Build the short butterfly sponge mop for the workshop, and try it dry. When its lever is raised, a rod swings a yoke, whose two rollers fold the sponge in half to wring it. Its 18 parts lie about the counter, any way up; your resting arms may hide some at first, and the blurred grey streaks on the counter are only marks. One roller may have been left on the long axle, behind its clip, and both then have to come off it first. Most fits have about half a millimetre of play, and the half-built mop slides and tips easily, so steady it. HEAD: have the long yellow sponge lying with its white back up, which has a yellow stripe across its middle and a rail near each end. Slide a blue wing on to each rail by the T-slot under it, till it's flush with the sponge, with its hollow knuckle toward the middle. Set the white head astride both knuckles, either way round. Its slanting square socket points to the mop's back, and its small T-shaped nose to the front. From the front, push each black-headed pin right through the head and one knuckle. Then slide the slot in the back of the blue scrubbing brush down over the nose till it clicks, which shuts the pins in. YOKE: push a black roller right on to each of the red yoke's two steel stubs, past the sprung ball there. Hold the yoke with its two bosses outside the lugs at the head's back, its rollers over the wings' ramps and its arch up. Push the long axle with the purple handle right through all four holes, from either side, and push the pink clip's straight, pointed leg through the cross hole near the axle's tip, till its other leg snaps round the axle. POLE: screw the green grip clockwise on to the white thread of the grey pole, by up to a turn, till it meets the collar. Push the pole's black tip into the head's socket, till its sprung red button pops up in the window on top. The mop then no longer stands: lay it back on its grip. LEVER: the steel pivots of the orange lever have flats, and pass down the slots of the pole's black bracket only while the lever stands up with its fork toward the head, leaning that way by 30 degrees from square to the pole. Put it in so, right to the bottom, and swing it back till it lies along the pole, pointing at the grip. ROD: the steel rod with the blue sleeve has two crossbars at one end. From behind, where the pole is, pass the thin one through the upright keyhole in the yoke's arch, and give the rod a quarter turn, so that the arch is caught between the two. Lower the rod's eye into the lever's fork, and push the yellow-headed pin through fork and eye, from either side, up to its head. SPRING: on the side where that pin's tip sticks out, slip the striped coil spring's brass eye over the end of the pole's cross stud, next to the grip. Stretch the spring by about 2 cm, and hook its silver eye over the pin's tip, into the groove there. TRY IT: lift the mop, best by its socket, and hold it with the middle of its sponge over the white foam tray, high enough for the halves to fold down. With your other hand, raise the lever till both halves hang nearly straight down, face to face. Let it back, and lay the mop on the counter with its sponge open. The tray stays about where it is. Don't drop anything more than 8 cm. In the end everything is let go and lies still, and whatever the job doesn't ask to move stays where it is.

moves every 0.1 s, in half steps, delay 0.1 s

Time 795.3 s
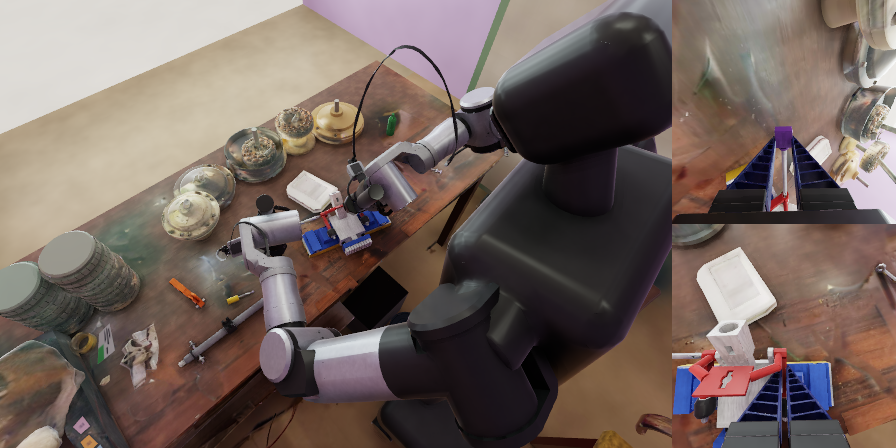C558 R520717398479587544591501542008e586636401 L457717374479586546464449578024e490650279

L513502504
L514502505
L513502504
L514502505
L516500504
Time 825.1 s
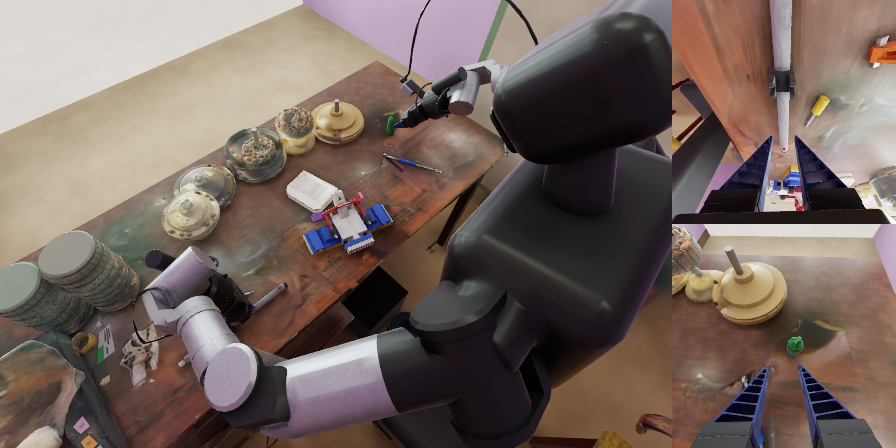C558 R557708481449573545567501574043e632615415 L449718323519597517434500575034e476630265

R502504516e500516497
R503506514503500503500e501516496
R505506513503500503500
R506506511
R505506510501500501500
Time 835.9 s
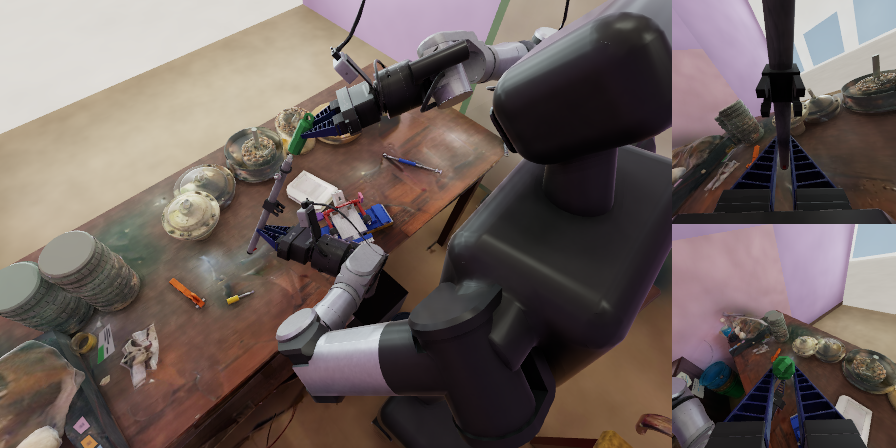C558 R485625379406529482488522597027e610612417 L455686362410500544540543581018e494654280

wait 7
R499506499
R496510499
R496508499
R494508497499500499490
R494510497
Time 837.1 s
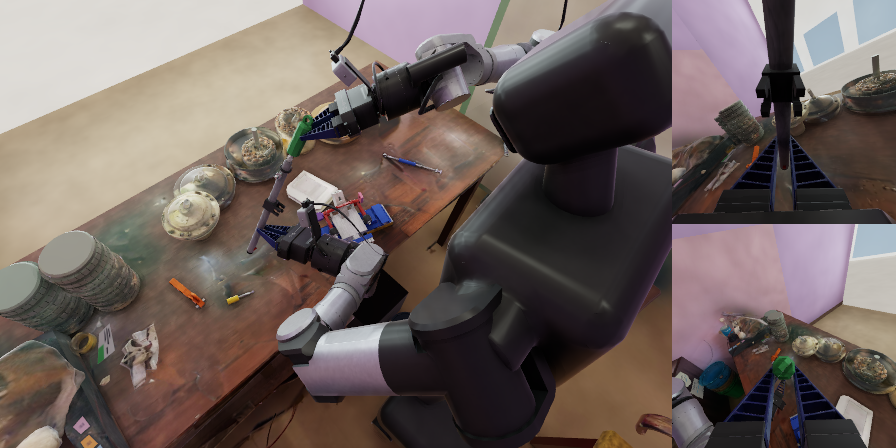C558 R484626379406529482488522597027e610613417 L455686362410500544540543581018e494654280

R497508497
R497506497
R494510497499498499490
R494508497
R494506497
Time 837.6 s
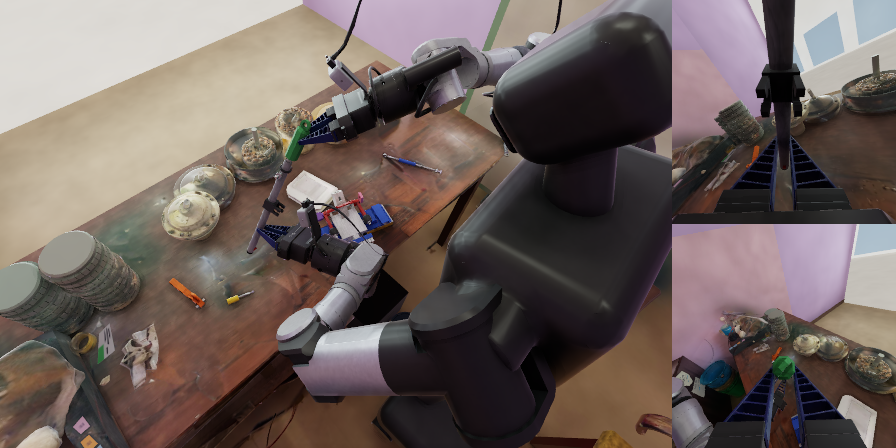C558 R483628378407530481488523597027e608614416 L455686362410500544540543581018e494654280

R493506496
R496508499
R497506497
R497508497
R497510497
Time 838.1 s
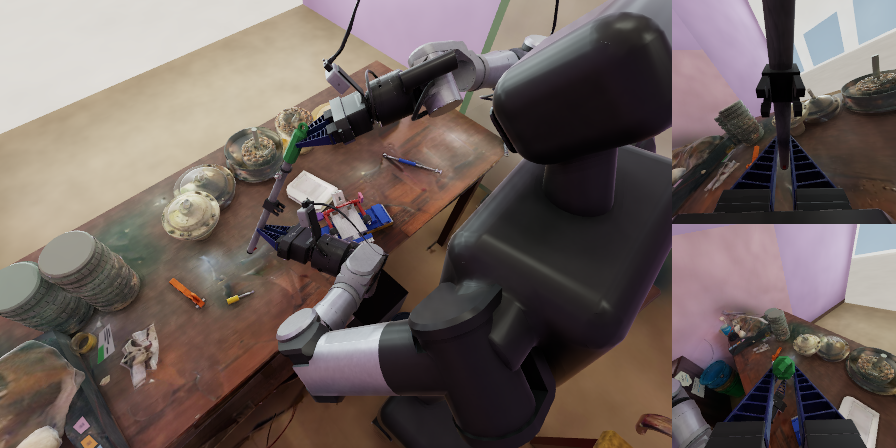C558 R482630377407530481487523597027e607615416 L455686362410500544540543581018e494654280

R496510499
R496510496
R494512495
R496512496
R497508497
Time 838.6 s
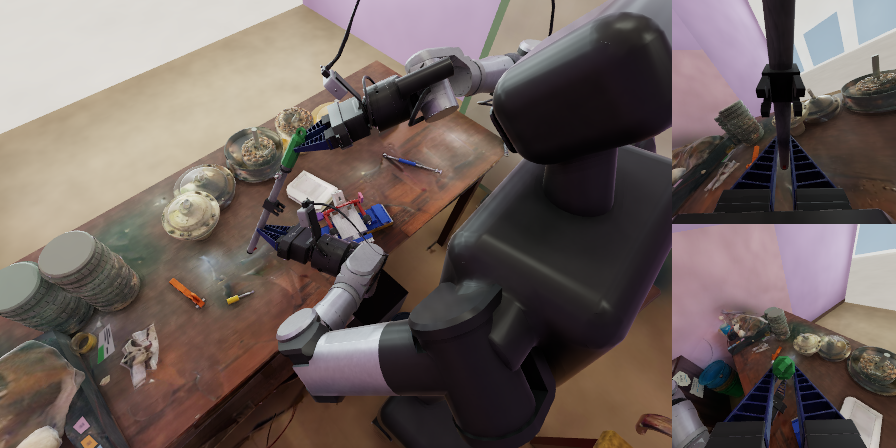C558 R481632377407530481487523597027e606617416 L455686362410500544540543581018e494654280

hold
hold
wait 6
R500500500501500499519
R500500500501500499519
R500500500500500500515
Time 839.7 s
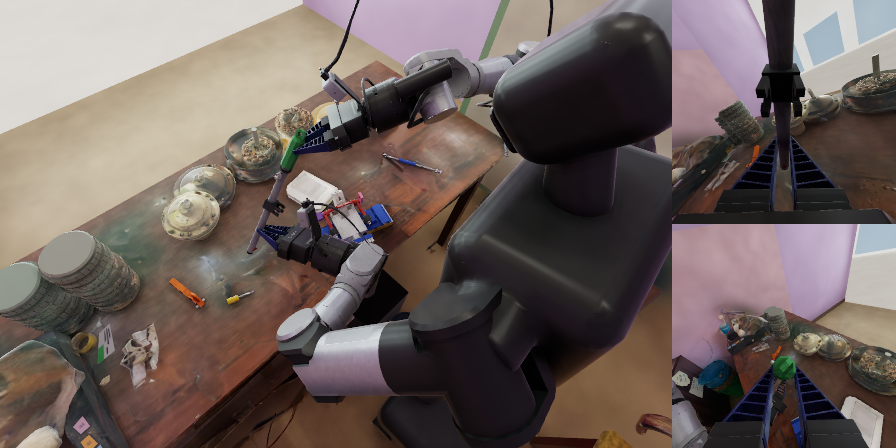C558 R480633376407531481487523597035e606617415 L455686362410500544540543581018e494654280

R499496501
R499496501
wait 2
R500498500502496486500
R501498501505492472500
R497490509507494469500
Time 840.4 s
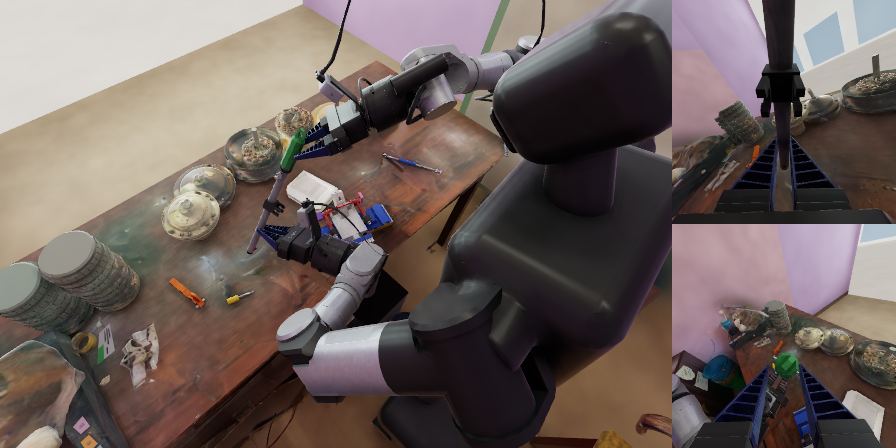C558 R481635375410538478487524596044e603614415 L455686362410500544540543581017e494654280

R497494506506494467500
R497494503507492469500
R497494503507494469500
R497496503505494469500
R497496503505494469500
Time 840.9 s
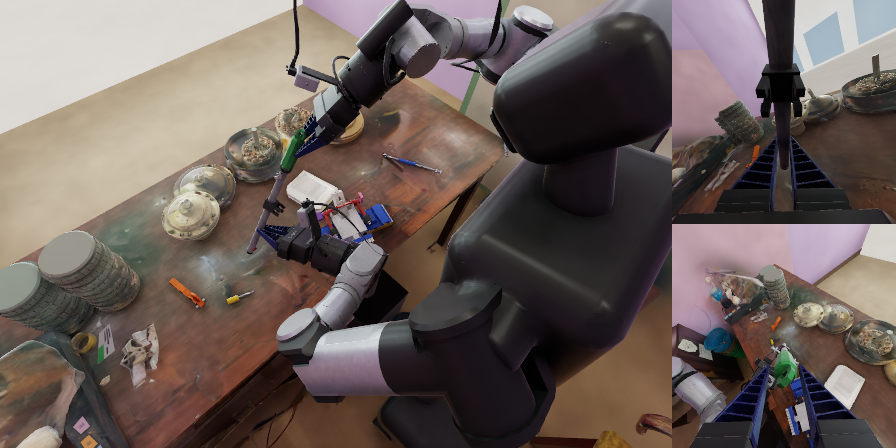C558 R481635376428565475487523597044e590599413 L455686362410500544540543581017e494654280

R497496506506494467500
R497494503506494467500
R499494504505494469500
R499494504505494469500
R497496506504498481500
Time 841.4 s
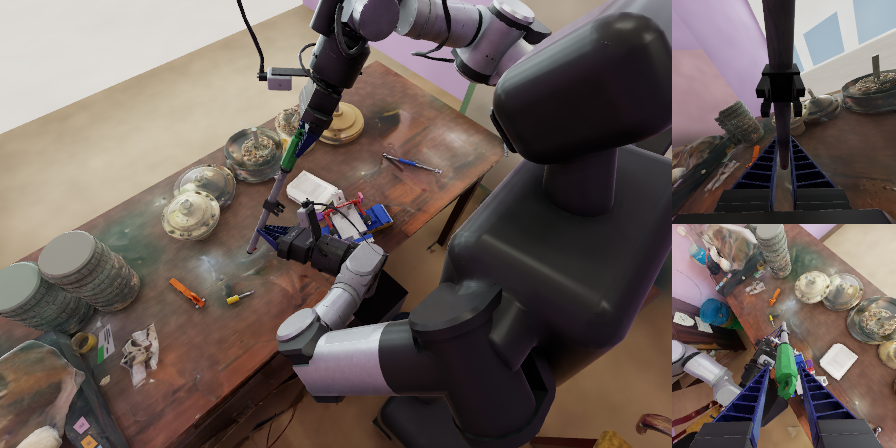C558 R482635376453584474487522597044e574591403 L455686362410500544540543581017e494654280

R497494503
R500498503
hold
hold
hold
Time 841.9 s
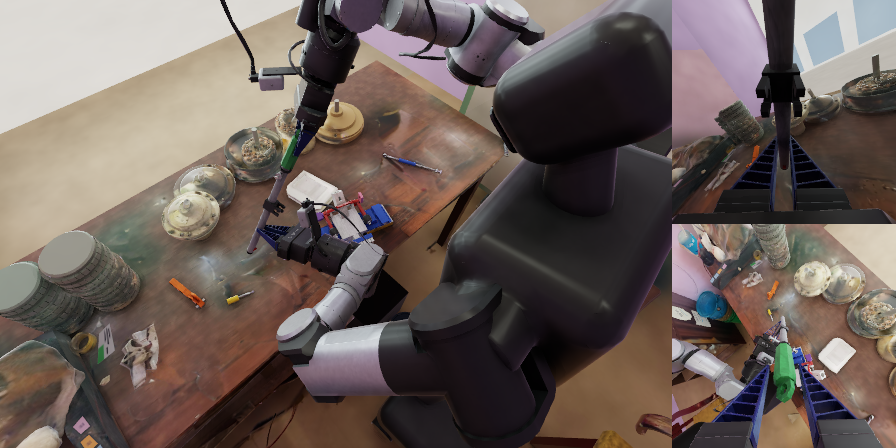C558 R481634376458587475488522597044e569588398 L455686362410500544540543581017e494654280

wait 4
R501498501497500500489
R503498503496498499489
R503498503499500499461
R501500501499502499466
R501500499500500500475
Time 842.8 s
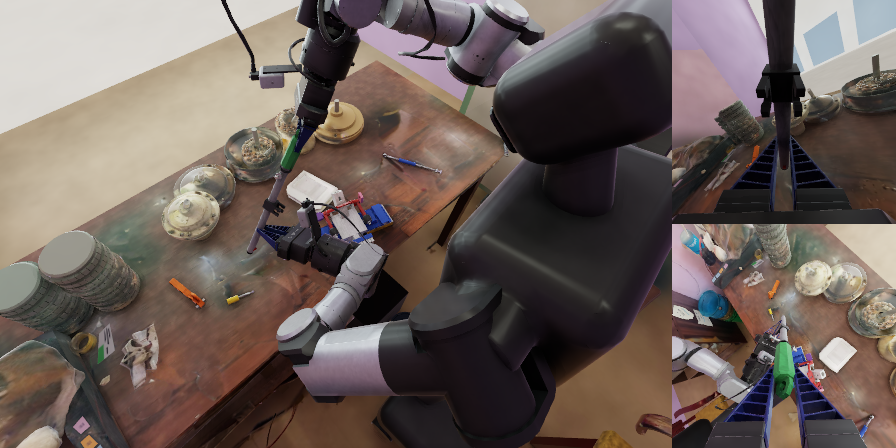C558 R482634377458587474487523596027e569588398 L455686362410500544540543581018e494654280

R500500500500500500475
R500500500500500500475
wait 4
R500500500484534491490
R500500500467566480490
R500500500461574477490
R497504500464576477490
R496508499464576477490
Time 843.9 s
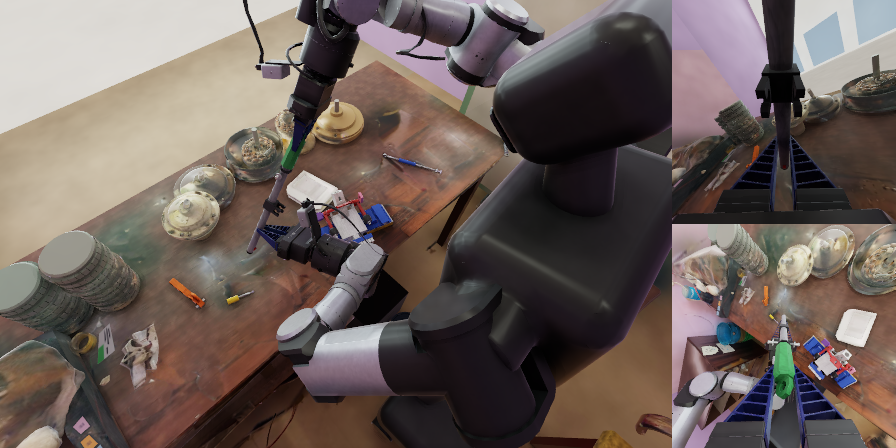C558 R482634376458587473536542583027e569588398 L455686362410500544540543581018e494654280

R497506500463576479490
R500504500464576477490
R501502501464574477490
R501502501464574477490
R501504501462576476490e512516514
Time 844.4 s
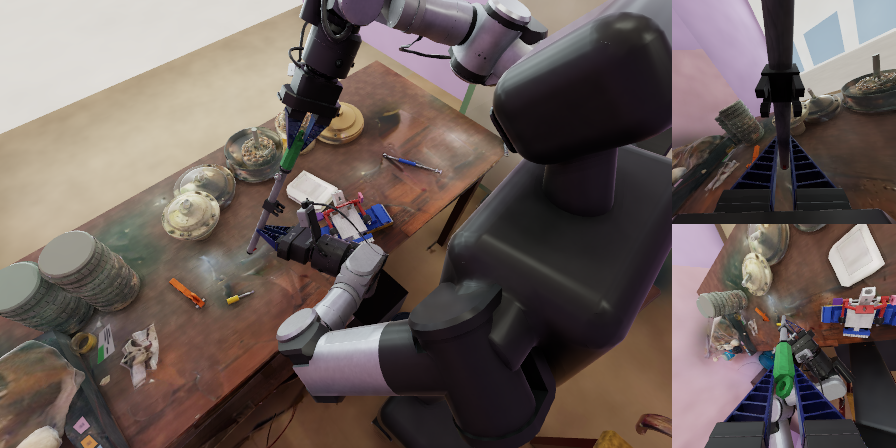C558 R481634376458587474586547519027e572589400 L455686362410500544540543581017e494654280

R501504501464576477490e512518514
R501502501463574479490
R501502501464574477490
R500506500464574477490
R500506500464574477490
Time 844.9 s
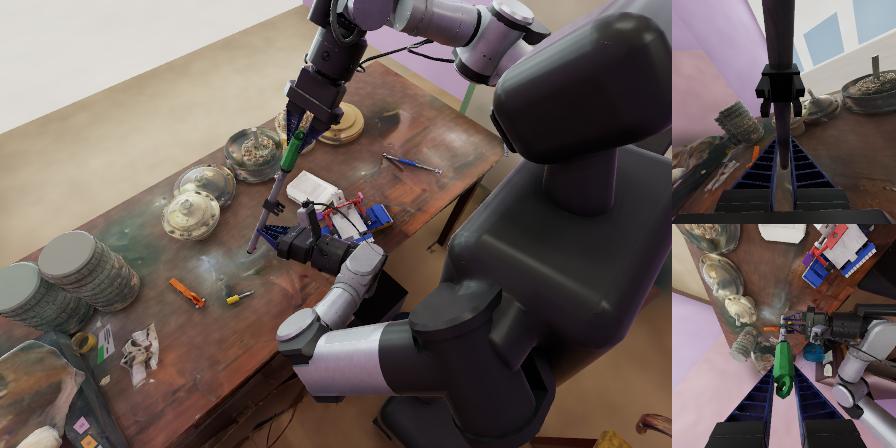C558 R481634376458587473579520442027e575591403 L455686362410500544540543581017e494654280

R501506501464574477490
R503504500464576477490
R503502500465574476490
R503502500465574476490
R501502501464576477490e501504501
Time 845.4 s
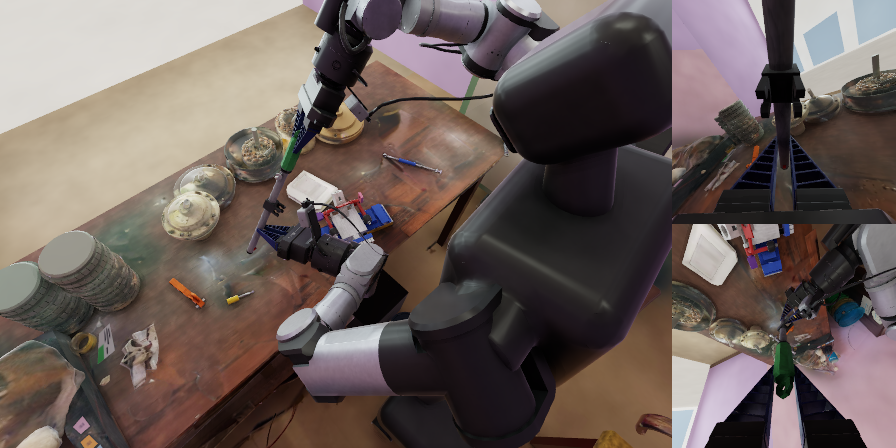C558 R481634376458587473518479404027e578590405 L455686362410500544540543581017e494654280

R501502501464574477490e499504501
R499504499464574477490
R499508499465574476490
R500506497465574476490
R500504497480542487490
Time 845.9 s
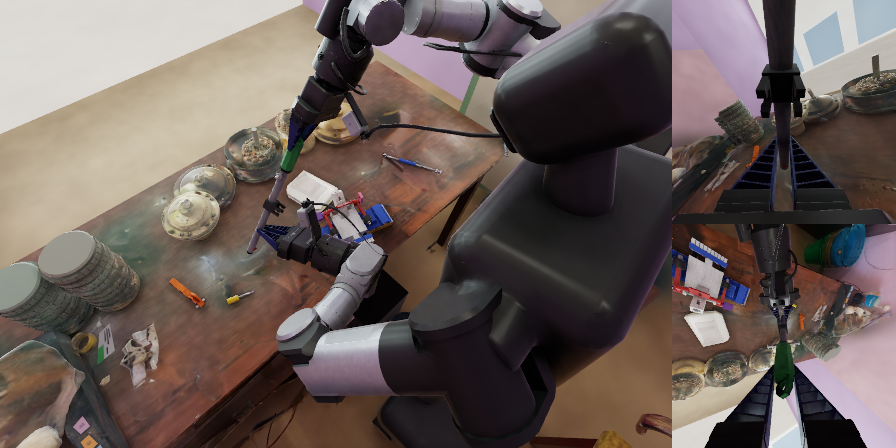C558 R481635376458587473446452431027e578588405 L455686362410500544540543581018e494654280

R502504507500510497490 L500498503
R502502504
hold
R500500500
hold
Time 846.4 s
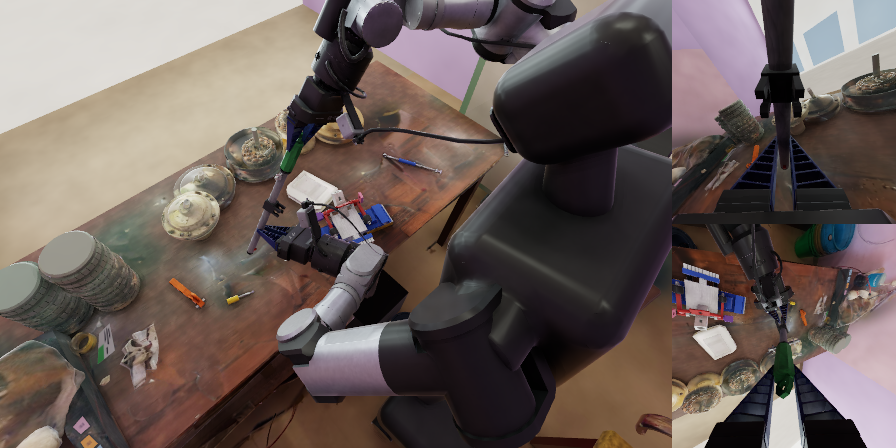C558 R481635376458587474437451439027e579580403 L455686362410500544540543581017e495654280

hold
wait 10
R500500500500500500519
R500500500500500500519
R500500500500500500515
L500504500
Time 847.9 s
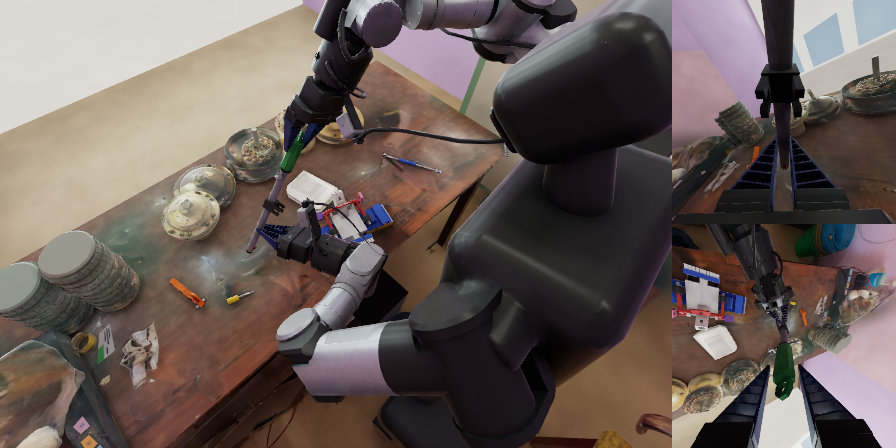C558 R481635376458587474437452439043e579580403 L455685362410499544540543581017e494654280

hold
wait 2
R500500500519460512500
R500500500538422524500
R501502501542414526500
R503500503542414526500
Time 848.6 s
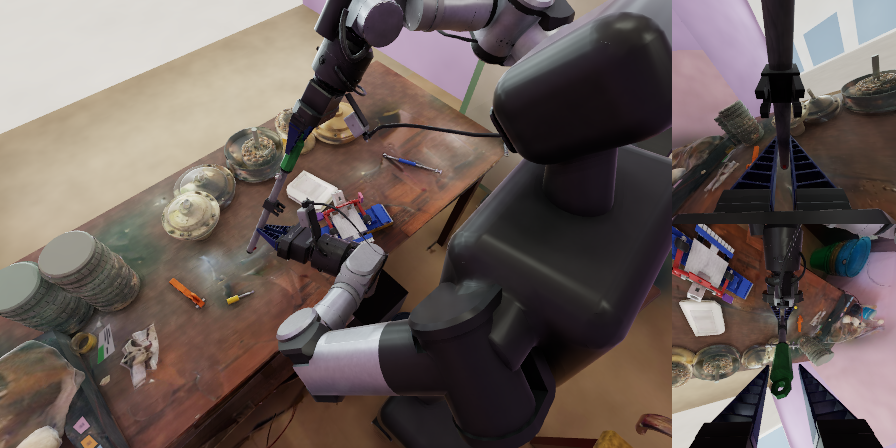C558 R481635375458587474472460413044e579583404 L455686362410500544540543581017e495654281

R500500503540414527500
R499502501542414526500
R500502500540416524500
R500500500539416526500
R500502503540414527500
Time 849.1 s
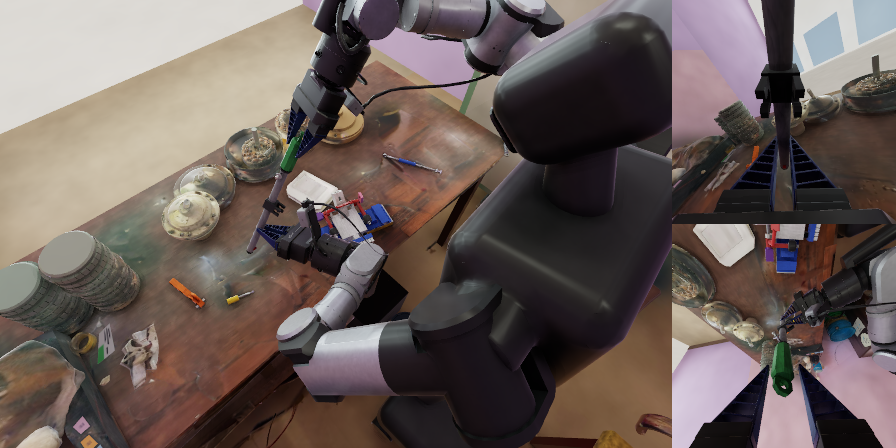C558 R481635375458587474555502416044e577587404 L455686362410500544540543581017e495654281

R500502503542414526500
R499500501542416526500
R499500501542414526500e477518487
R500500503542414526500e477516484
R499500499539414526500
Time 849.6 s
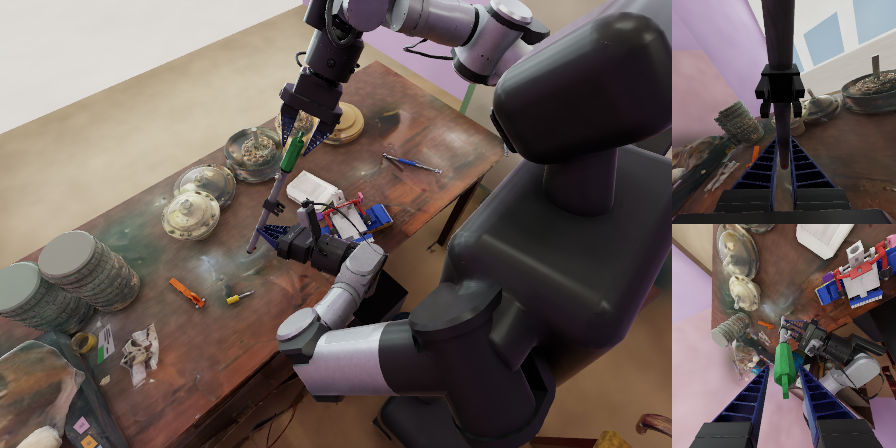C558 R481635376458587474590542493044e573590402 L455686362410500544540543581017e495654281

R500500500542414526500
R500498500542414526500
R500496500523452513500
R499498501504492504500
hold
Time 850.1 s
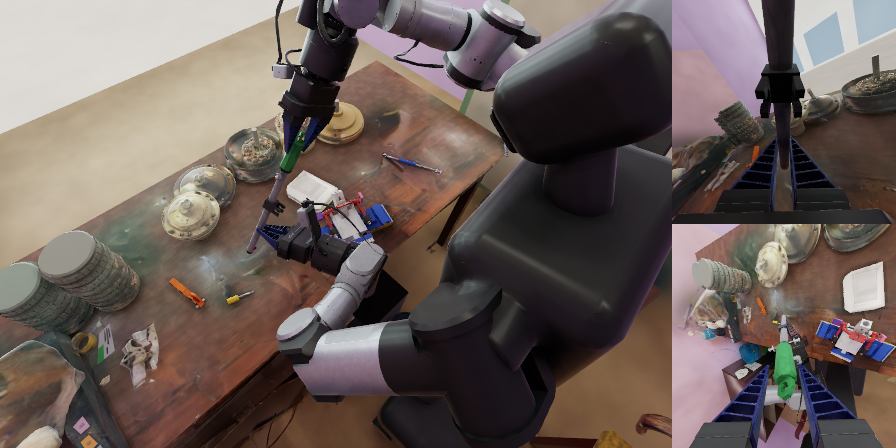C558 R481635375458587474565549558044e569591399 L455686362410500544540543581017e495654281

hold
hold
hold
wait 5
R503500500501500499489
R504498501501500499489
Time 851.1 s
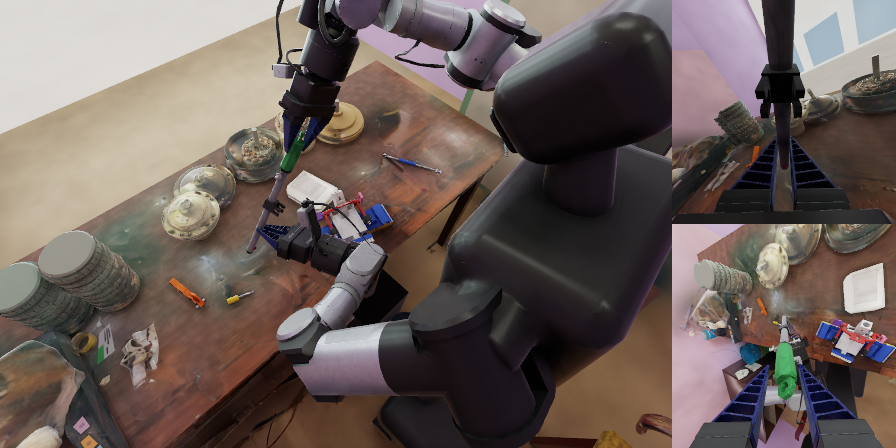C558 R481635376457587474565549558042e570591399 L455686362410500544540543581017e495654281

R504498501500500500461
R501498501500500500466
R500500500500500500475
R500500500500500500475
R501500499500500500475
hold
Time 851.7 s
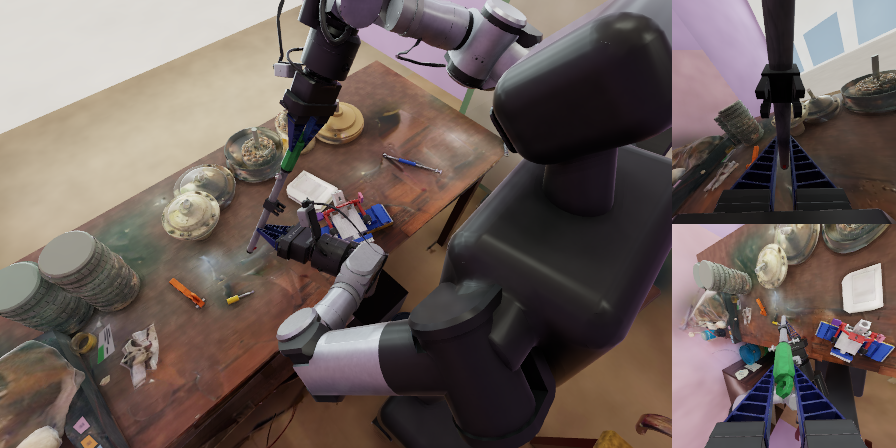C558 R481635376457587474565549558027e570591399 L455686362410500544540543581018e495654281

hold
hold
hold
R500500500488524492490
R499502499477548487490
R497506497474554484490
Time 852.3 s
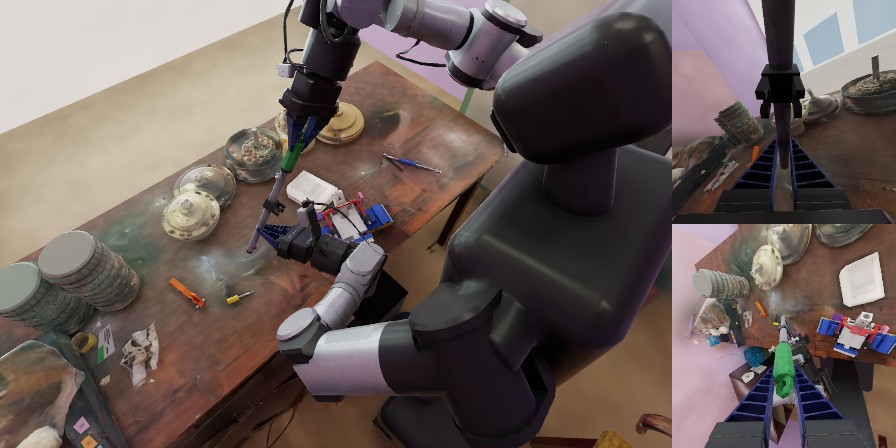C558 R481635376458587474574550546027e570591400 L455686362410500544540543581018e495654281

R497508497474552484490
R499506499474552484490
R499504499474554484490
R501502499474554484490
R501502499474552484490
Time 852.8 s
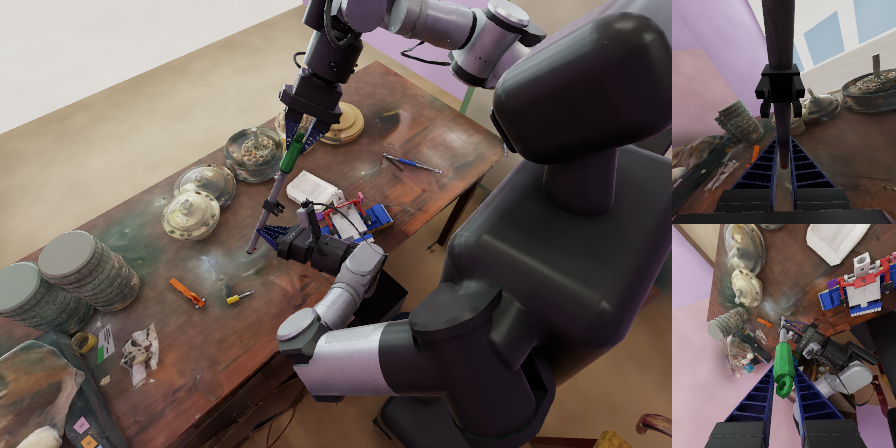C558 R481635376457587475591541489027e573592402 L454686362410500544540543581017e495654281

R501502499474552484490
R501504499474554484490e509514508
R501504499474554484490e509514508
R500502497473552485490
R501502499474552484490
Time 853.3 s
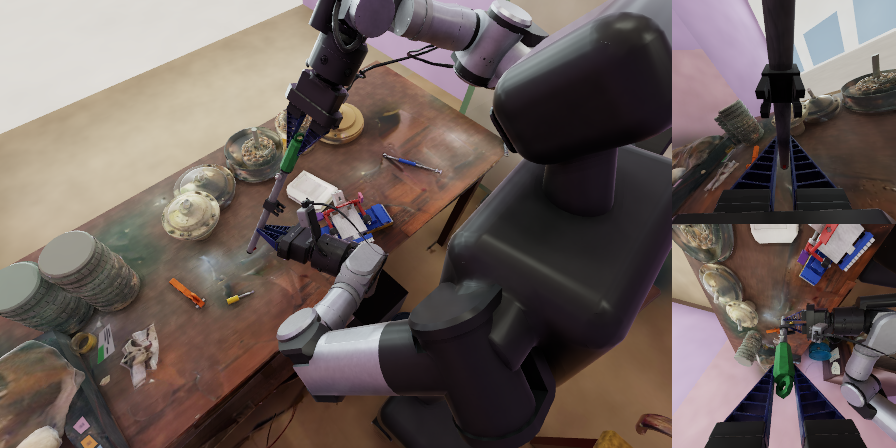C558 R481636376457587475575518436027e575593404 L455686362410500544540543581018e495654281

R501502499474552484490
R500502500474552484490
R500502500474554484490
R500502497475554485490
R500502497477552484490
